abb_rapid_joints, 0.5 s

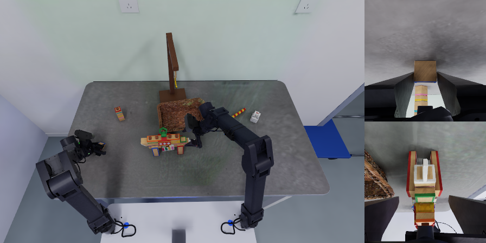R joints 21 117 93 -52 -38 -67, 365 -42 119, -8 69 -72, -100 -8 3, 78. L joints 30 103 50 -2 35 40, 389 418 25, 67 -25 -70, 35 94 0, 31. Camera -92 -8 955, 56 -2 -83, -3 -100 1
T_ROB_R: MoveAbsJ [21.1,117.3,93.1,-52.4,-38.0,-67.3], vmax, fine, tool0;
T_ROB_R: g_MoveTo 77.5;
T_ROB_L: MoveAbsJ [30.2,103.5,50.1,-1.8,35.3,40.1], vmax, fine, tool0;
T_ROB_L: g_MoveTo 31.0;

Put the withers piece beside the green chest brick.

T_ROB_R: MoveAbsJ [14.0,116.1,99.4,-59.3,-37.7,-67.0], vmax, fine, tool0;
T_ROB_R: g_MoveTo 77.7;
T_ROB_L: MoveAbsJ [26.2,98.8,57.5,-16.0,36.0,43.2], vmax, fine, tool0;
T_ROB_L: g_MoveTo 0.3;
